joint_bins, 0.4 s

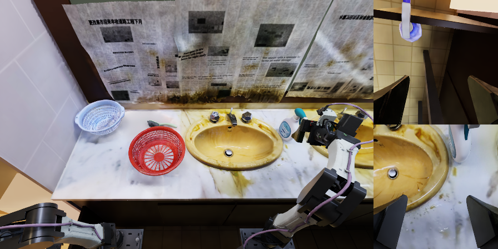R joints -40 92 81 -32 -33 -19, 375 -515 212, 81 3 -58, -4 -99 -12, 87. L joints 108 103 32 1 11 5, -53 568 -78, 8 37 -93, 98 16 14, 86. Camera -129 30 888, 65 -1 -76, -1 -100 1

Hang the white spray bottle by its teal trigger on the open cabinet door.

114 158 116 203 99 142 255 90 75 142 56 136 80 255
